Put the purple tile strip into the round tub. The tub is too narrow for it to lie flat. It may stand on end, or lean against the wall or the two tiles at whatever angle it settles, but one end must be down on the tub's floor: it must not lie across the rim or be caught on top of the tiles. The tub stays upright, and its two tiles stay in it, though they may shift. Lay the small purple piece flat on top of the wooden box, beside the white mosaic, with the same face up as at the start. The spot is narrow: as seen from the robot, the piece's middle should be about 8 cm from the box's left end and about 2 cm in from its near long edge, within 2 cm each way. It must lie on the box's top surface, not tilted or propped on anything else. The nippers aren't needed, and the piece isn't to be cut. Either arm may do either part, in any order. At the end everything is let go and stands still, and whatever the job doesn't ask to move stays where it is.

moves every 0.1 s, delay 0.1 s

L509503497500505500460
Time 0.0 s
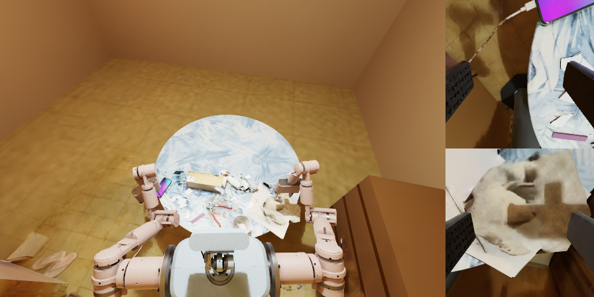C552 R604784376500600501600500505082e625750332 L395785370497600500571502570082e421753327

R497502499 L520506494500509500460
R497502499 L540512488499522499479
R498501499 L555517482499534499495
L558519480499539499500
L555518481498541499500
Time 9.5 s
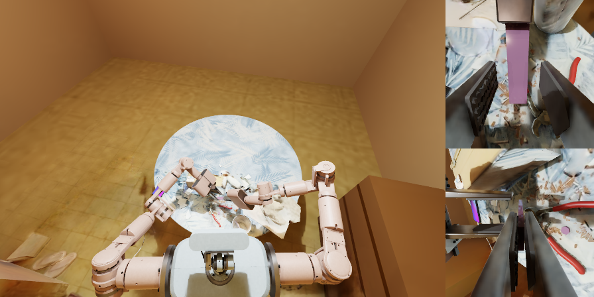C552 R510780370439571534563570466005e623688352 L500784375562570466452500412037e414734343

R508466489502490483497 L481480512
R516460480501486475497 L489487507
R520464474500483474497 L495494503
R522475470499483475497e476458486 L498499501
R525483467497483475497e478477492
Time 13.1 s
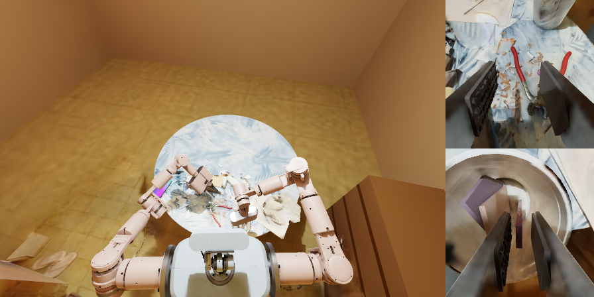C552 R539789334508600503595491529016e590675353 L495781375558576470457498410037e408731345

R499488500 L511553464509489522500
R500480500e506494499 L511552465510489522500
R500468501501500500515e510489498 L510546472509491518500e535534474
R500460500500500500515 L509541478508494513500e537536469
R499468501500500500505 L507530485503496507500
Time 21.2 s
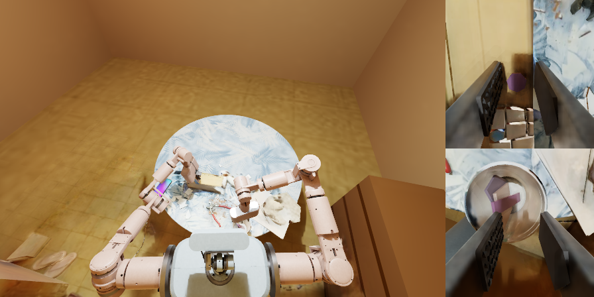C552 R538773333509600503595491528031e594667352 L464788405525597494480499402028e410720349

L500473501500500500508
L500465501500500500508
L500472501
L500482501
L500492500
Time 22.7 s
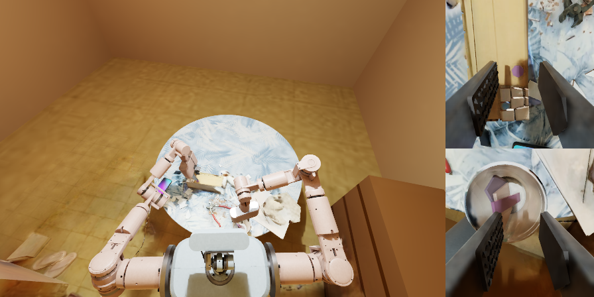C552 R538773334509600503595491528031e594667352 L463774405525597494480499402035e410713351

hold
hold
hold
hold
hold
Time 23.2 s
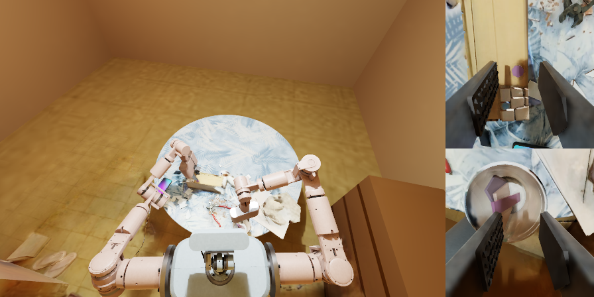C552 R538773334509600503595491528031e594667352 L463774405525597494480499402035e410713351

done
